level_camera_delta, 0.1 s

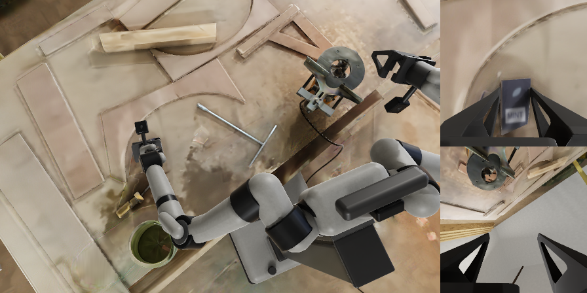R 446 877 420, -35 62 70, -90 -42 -7, 89. L -233 1396 303, -11 90 43, 97 1 22, 54. Camera 1410, 2 98 21, 100 -2 0

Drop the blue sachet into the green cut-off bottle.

R500500500500500500499 L500495500499499499494
